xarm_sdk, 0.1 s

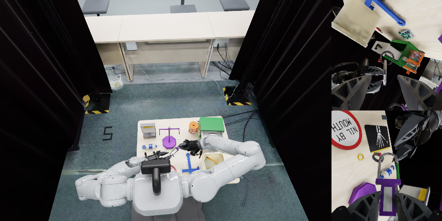R 333 -157 200, 16 81 -57, 24 53 81, 21. L 287 -68 179, 32 -92 -21, 79 38 -48, 41. Camera -155 -43 1414, 56 -1 -83, -5 -100 -2
right.set_servo_cartesian([333.4, -156.7, 200.3, 124.9, -6.2, 164.8])
right.set_gripper_position(232)
left.set_servo_cartesian([286.7, -67.9, 179.0, -113.2, 58.6, 179.2])
left.set_gripper_position(438)

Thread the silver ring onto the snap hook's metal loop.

right.set_servo_cartesian([333.4, -156.6, 200.3, 125.0, -6.1, 164.7])
right.set_gripper_position(0)
left.set_servo_cartesian([284.2, -57.4, 183.7, -113.3, 58.6, 179.2])
left.set_gripper_position(508)
